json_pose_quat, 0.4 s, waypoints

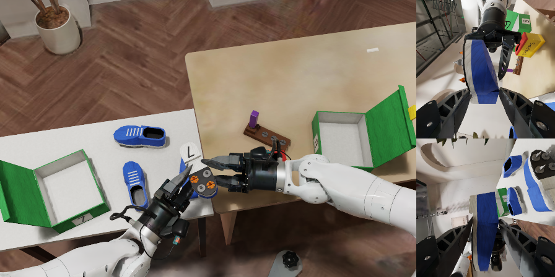R 427 15 190, 24 97 -5, -18 -1 -98, 53. L 428 50 184, 72 -69 8, -6 -18 -98, 50. Camera 41 62 1051, 48 -6 -88, -13 -99 0
{"right": {"position": [0.427, 0.015, 0.190], "rotation": [0.688, -0.709, 0.151, -0.022], "gripper": 0.053}, "left": {"position": [0.428, 0.050, 0.184], "rotation": [0.230, -0.318, 0.598, -0.699], "gripper": 0.050}}

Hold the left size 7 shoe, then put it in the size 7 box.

{"right": {"rotation": [0.687, -0.711, 0.149, -0.022], "gripper": 0.074}, "left": {"position": [0.428, 0.051, 0.183], "rotation": [0.231, -0.313, 0.602, -0.698], "gripper": 0.009}}
